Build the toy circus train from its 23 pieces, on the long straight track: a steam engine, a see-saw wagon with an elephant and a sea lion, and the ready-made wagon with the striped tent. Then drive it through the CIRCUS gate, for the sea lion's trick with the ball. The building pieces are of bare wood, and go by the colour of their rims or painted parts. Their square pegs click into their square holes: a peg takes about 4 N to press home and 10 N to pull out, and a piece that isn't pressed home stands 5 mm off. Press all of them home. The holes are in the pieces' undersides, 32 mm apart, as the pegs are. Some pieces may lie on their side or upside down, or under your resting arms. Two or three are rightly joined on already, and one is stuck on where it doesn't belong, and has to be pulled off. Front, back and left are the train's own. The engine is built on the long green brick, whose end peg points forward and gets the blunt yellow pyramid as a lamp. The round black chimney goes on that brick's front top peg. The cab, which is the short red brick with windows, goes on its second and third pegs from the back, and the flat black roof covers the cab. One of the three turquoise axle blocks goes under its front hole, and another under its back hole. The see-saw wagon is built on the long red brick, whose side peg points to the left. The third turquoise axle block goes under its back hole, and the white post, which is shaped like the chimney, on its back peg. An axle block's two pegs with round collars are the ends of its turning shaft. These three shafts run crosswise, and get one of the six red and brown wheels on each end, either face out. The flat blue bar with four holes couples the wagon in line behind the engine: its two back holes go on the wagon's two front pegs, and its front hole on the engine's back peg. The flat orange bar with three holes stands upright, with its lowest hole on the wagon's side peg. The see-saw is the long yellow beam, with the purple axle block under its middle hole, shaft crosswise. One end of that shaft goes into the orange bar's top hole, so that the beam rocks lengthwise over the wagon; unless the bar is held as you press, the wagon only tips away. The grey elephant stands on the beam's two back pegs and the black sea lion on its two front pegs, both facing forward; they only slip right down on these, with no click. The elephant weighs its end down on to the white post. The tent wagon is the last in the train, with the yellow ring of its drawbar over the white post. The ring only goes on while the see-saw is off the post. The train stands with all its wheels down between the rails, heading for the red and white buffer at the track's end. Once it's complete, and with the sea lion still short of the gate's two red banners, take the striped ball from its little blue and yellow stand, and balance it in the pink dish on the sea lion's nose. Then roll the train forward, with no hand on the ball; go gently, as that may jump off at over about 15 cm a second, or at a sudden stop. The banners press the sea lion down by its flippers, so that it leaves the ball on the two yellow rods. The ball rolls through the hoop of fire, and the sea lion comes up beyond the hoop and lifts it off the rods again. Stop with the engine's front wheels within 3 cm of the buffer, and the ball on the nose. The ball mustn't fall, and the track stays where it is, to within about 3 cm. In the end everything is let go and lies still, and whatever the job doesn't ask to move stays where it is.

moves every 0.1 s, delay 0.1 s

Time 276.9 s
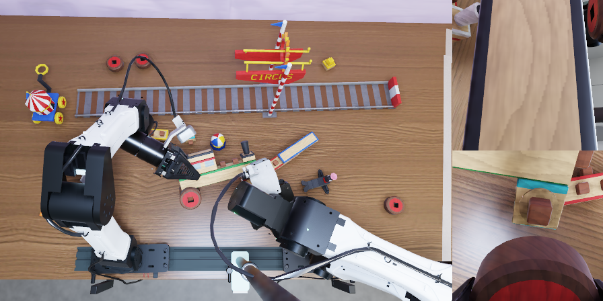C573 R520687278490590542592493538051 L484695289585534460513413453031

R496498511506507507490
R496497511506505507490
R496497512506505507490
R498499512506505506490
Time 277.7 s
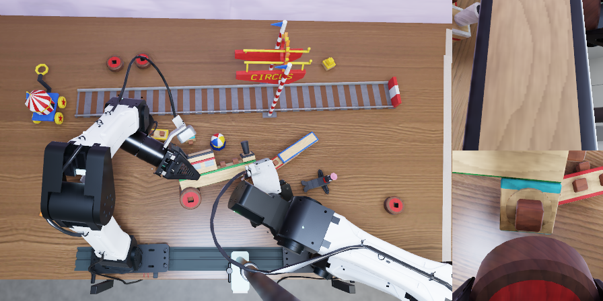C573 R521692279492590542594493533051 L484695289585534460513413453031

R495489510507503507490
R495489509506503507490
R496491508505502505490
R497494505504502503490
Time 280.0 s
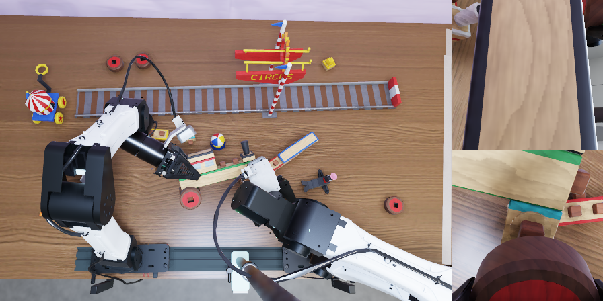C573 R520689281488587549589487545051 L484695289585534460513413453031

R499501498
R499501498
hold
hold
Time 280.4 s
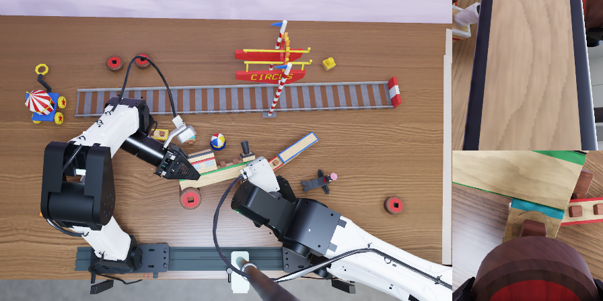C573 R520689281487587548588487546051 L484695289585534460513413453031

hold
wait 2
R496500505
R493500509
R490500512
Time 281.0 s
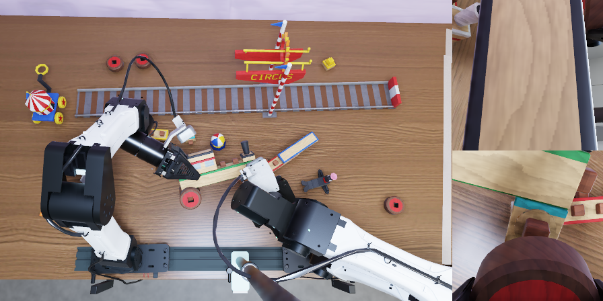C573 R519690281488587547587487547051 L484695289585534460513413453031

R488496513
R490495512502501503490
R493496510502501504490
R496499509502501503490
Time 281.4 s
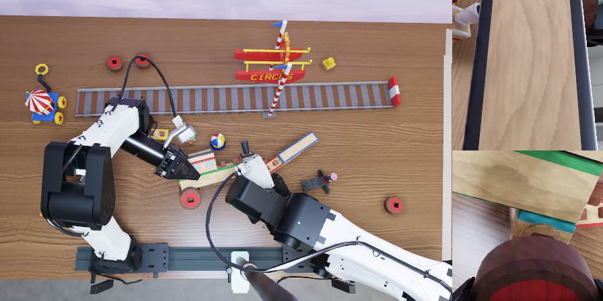C573 R518691283489588546587486547051 L484695289585534460513413453031

R498502508502500502490
R500505507
R500505505
R499502504
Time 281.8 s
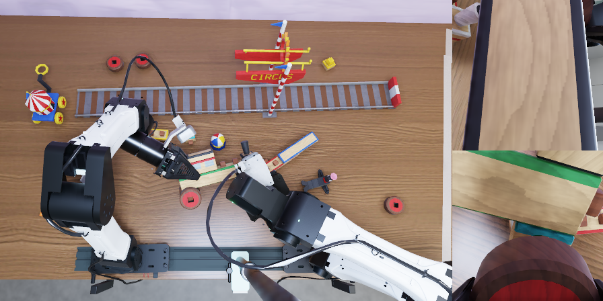C573 R518692284489588547587486547051 L484695289585534460513413453031

R498499504
R498499503
R499499503
R499499503
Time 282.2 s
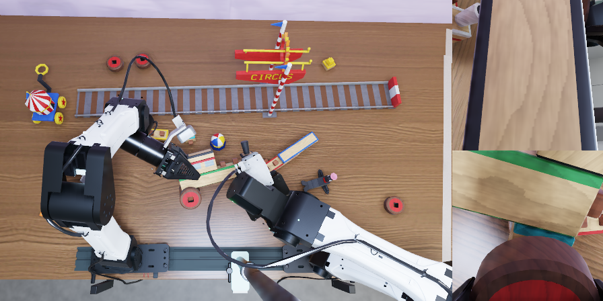C573 R518693284488588547587486548051 L484695289585534460512413453031

R499499503
R499499502
hold
hold
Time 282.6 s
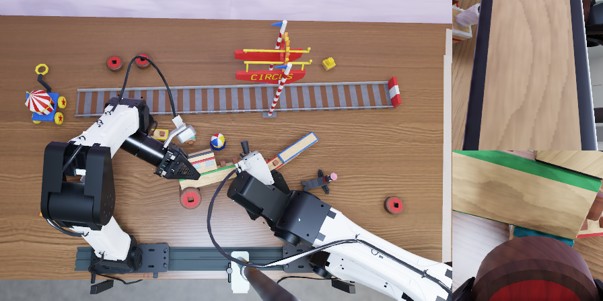C573 R518693285488587547587487547051 L484695289585534460513413452031

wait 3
R500496501
R499493501
R500494501
R500496502
R501498502
R502500503
R502500503
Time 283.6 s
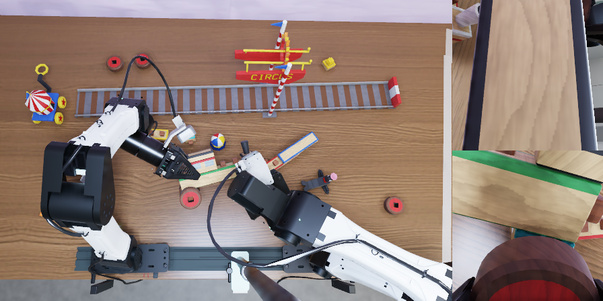C573 R517692285487587547587487547051 L484695289585534460513413453031

R502500502
hold
R502501500
R502501500
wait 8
R502501501
R502501501
R503502501
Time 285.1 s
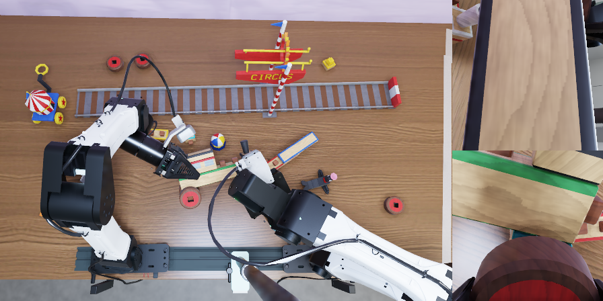C573 R518692286487587548587488547051 L484695289585534460513413453031

R502503501
R501504501
R501505501
R501504501
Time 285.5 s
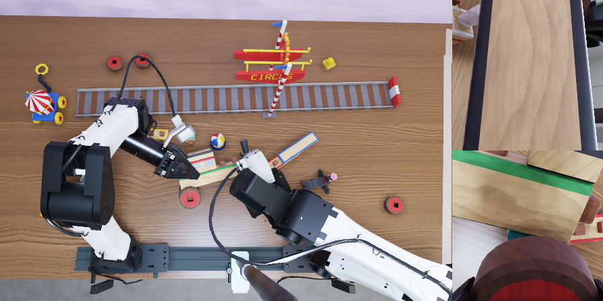C573 R518693286486587548587488547051 L484695290585534461513413453031

R502503501
R502502499
R502502499
R502502500
R502502500
R502502499
R502502499
R502501499
R502501499
R502501499
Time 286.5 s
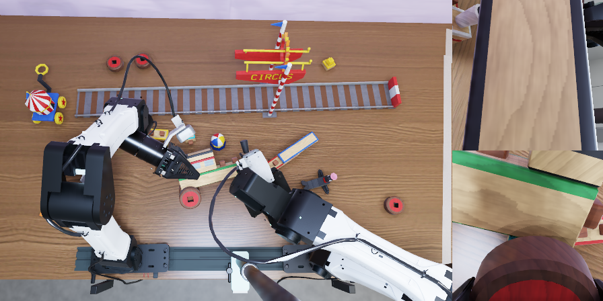C573 R518693286486587548587488547051 L484695289585534460513413453031

R502501499
R502500499
R502501500500501499490
R501502501501502498490
R501504502 L501498499
R501506502500502498490 L502496499499499499490
R502506501 L503492497498499497490
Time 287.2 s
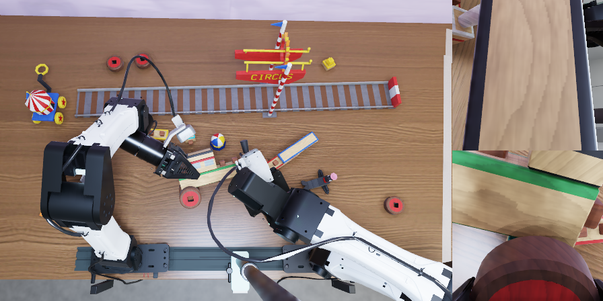C573 R518694287487587548587487547051 L484695290585534461513413453031

R503507500500501498490 L504489497498499496490
R503507500 L504489497498499496490
R504507499 L504489497498499496490
R504506499 L504489497498499496490
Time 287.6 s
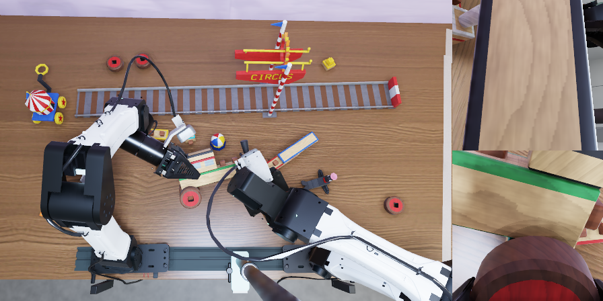C573 R518695287488587548587486546051 L484695290585534461513413453031

R504506499 L504489497498499496490
R504506499 L504489497498499496490
R503506499 L503490497498499496490
R503505499 L503491498498498497490
R503505499 L502491498498498497490
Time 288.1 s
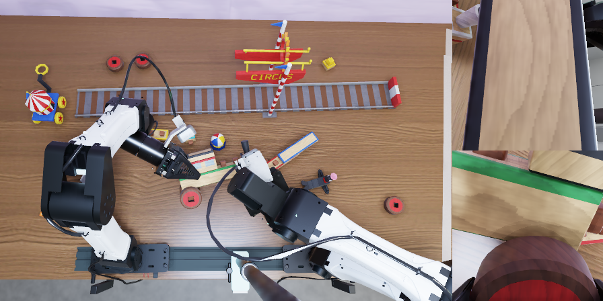C573 R518695287488587548588486546051 L484695289585534460512413452031

R503505499 L502491498498498497490
R503505499 L502491498498498497490
R503505499 L502491497498499497490
R503505498 L502491497497499497490
R503506498 L502491497497499498490
R502506498 L501492496496499498490
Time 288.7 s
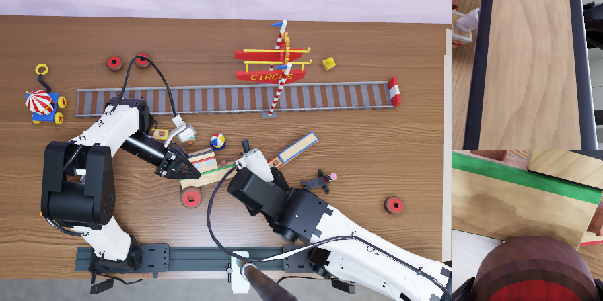C573 R518694287489586549588486546051 L485695290586533461511413451031

R501507497 L501492496496499499490
R501507497497500498490 L501492496496499499490
R501507496497500499490 L500493495496499500490
R501507496497500499490 L500493495495500500490
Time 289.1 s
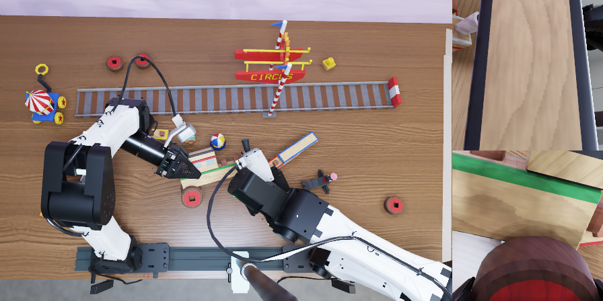C573 R518694288489586550588485545051 L485695290586533462511414451031

R500507497497500499490 L500493495495500500490
R500507497497500499490 L500493495495500500490
R500507497497500499490 L500493495495500500490
R499505497 L499496496495500502490
R498504497498499500490 L497498497496500503490
R498503497 L497499497496500503490
R498503497 L496501497496501503490
R498502497498499501490 L496503497496501504490
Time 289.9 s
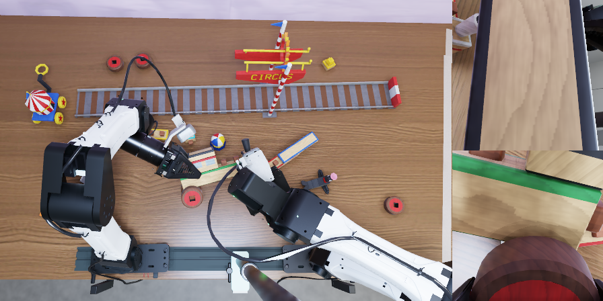C573 R518694288489586550588485545051 L485694290587533462510414450031

R497502497498499501518 L496503497496501504490
R497502497498499501518 L496503497496501504490
R497502497498499501516 L496503497496501504490
R493498499499499503500 L493513499497502507490
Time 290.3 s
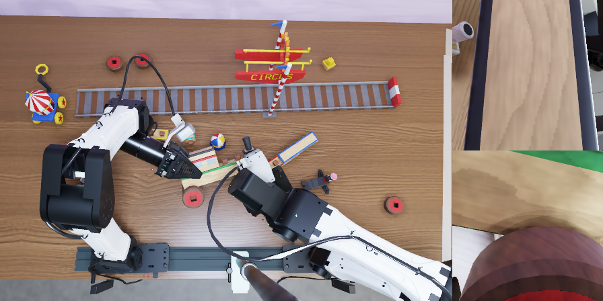C573 R520696287493587548588482545067 L486691289589528463508413452031

R490493501501499506500 L491522501499504509490
R489493502501499506500 L492523502500504510490
R490493502501499506500 L492523501501504509490
R490493501501499505500 L493522501502505508490
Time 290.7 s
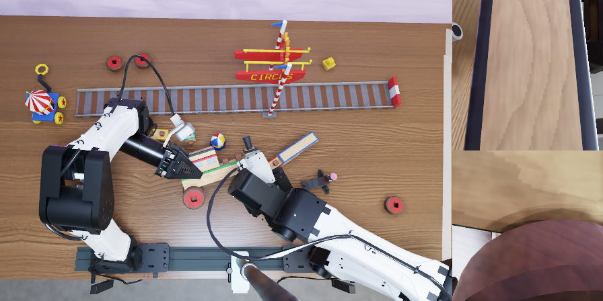C573 R520696287493588548587482545067 L486690289589527463509411456031

R492494501501499504500 L493518501504505507490
R494494501501499503500 L494513500504504505490
R496495501 L496507500503502503490
R497496501 L497503500
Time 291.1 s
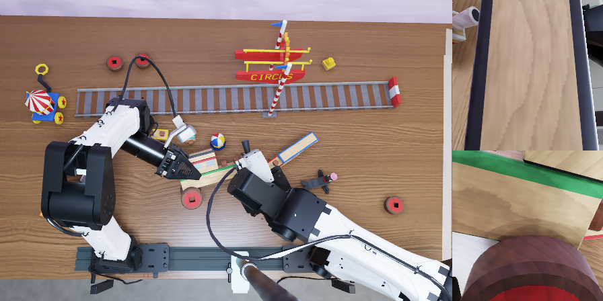C573 R519696287490587548588485545067 L485694289586532460512412454031

R499498500
hold
hold
L501498499
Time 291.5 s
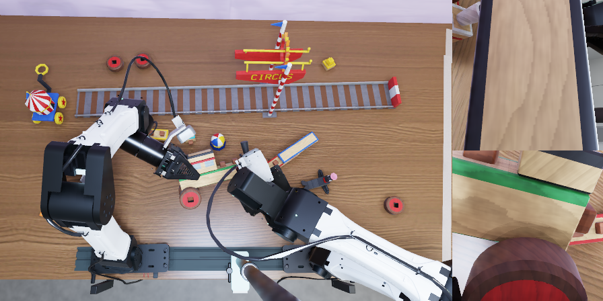C573 R518695287489587548588486545067 L484695289585534460513413453031

L501498499
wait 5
R502492495500499500500 L501497500504500499490
R503484490500497500500 L501495501507501499490
R504472483499493499500 L501492502513501498490
R506466479498489496500 L501490503518502497490
R508477482498491495500 L501492503516502498490
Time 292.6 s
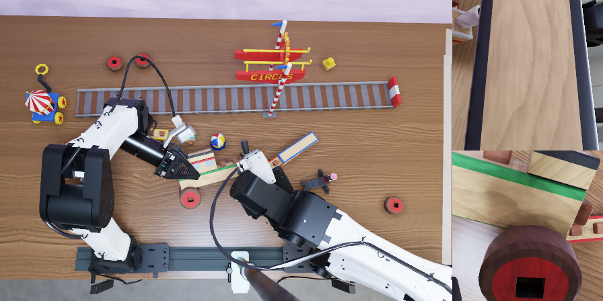C573 R518688285485586549586487549067 L484694290585535462512415449031

R524493484496494491505 L501494503517502498490
R539506485494496488505 L500495503518502498490
R545508486493497487500 L500495503520503498490
R549512488493499487500 L500494503521503498490
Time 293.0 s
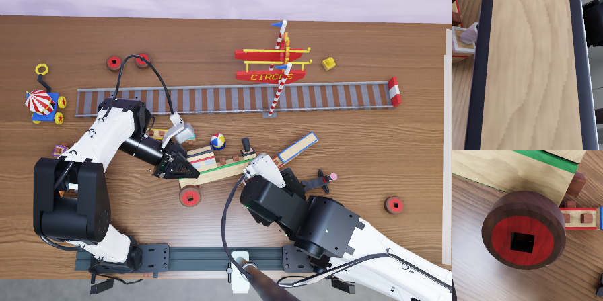C573 R523681281485586548583485554072 L484691290586539466510423437031

R551518488491501487500 L501495504521503498490
R552523489490502486500 L500496504521503498490
R537519490491500489500 L500499504517503499490
R535519489491502490508 L500499505518503499490
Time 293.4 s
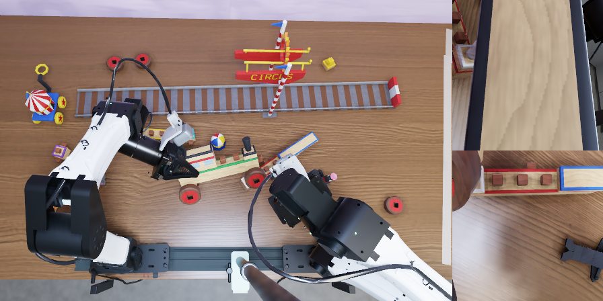C573 R538683280494589545585480550072 L484689291586541471507434425031

R536520490490504491508 L500498505519503499490
R544522490489508490500 L500497506522503499490
R546522490488511491500 L500495507525503498490
R545522489487512492500 L501495508527503498490
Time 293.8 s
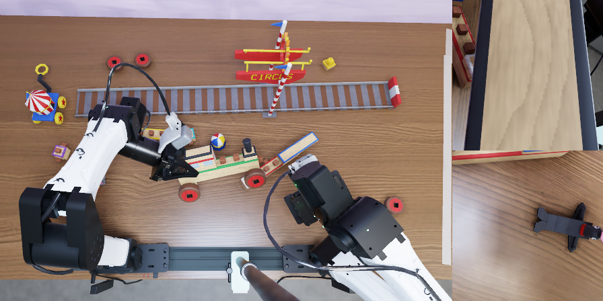C573 R550686280504591540588478542079 L484687291586544476505445417031

R534519490488509494500 L501496508523503498490
R533519490487510496500 L501496510525503498490
R534520490487512498500 L501496513528503497490
R526518491488509499500 L501497511524502498490
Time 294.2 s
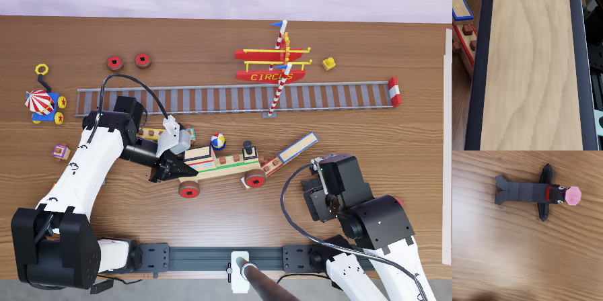C573 R563689279514593533593476527079 L484686292587546482502462408031

R526519491488509500500 L501495513526502498490
R527519493488510502500 L502495515528503497490
R523517494490509502500 L502496514524502498490
R524518495490509503500 L502496515525502498490
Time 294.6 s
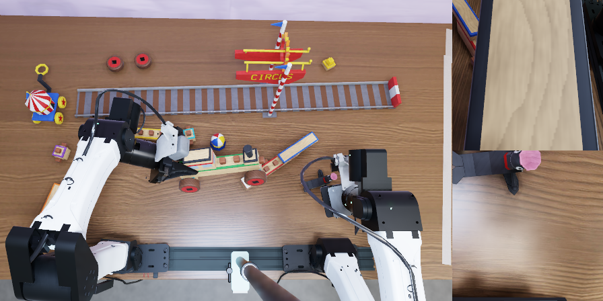C573 R574693277520596521597477512079 L484684293588547489499480402031

R526519496491509504500 L502495516527502497490
R527518495492510504500 L501496515525502497490
R528519496492508505500 L501495517525502497490
R529520497493506506500 L501495518525502497490
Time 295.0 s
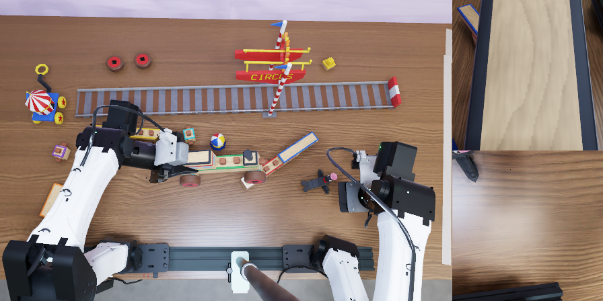C573 R584696276521597511598479498079 L484684294588547495497496400031

R534520497493508507500 L501494519526502497490
R537521498494506508500 L501494519527502496490
R537519500496504508500 L502493519528502496490
R539516502498503508500 L502493519528502496490
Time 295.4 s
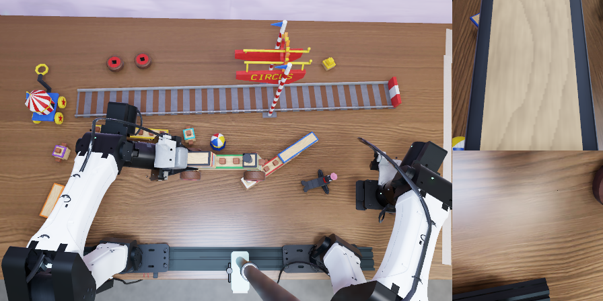C573 R596702274515599500598485487079 L484685295589546500494512401031

R526510504500500505500 L502491517524501496490
R525512504501498506500 L502490518524501495490
R527514503501497506500 L502491518526502495490
R533518500500499508500 L502491519527502495490
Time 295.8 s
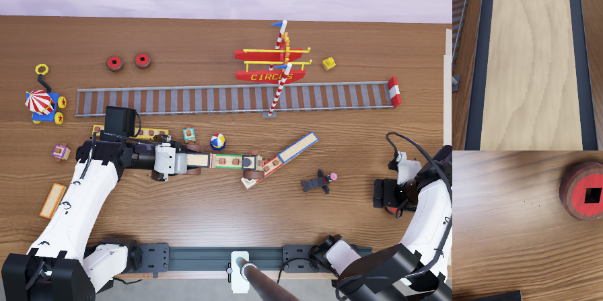C573 R607705275511599499598489483079 L484686297589544506493526404031

R536523500500498508500 L503490519530503494490
R534525501501497508500 L503489520533503493490
R524520502501496507500 L503487518530503493490
R512523503501494506500 L503486518532503493490
